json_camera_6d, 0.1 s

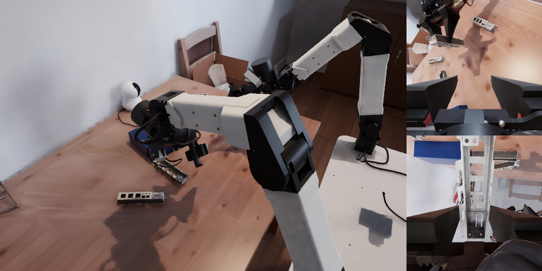R 70 -82 882, -85 51 -12, 47 64 -61, 35. L -4 2 744, 44 6 90, 32 92 -22, 53. Camera 628, 0 -78 -62
{"right": {"position": [0.070, -0.082, 0.882], "rotation": [0.232, 0.577, 0.783, 0.466, 0.641, -0.610], "gripper": 0.035}, "left": {"position": [-0.004, 0.002, 0.744], "rotation": [0.841, -0.383, -0.382, 0.319, 0.921, -0.221], "gripper": 0.053}}

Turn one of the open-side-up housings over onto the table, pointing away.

{"right": {"position": [0.062, -0.082, 0.844], "rotation": [0.031, 0.595, 0.803, 0.517, 0.678, -0.522], "gripper": 0.000}, "left": {"position": [0.000, -0.008, 0.761], "rotation": [0.719, -0.490, -0.493, 0.415, 0.871, -0.261], "gripper": 0.052}}
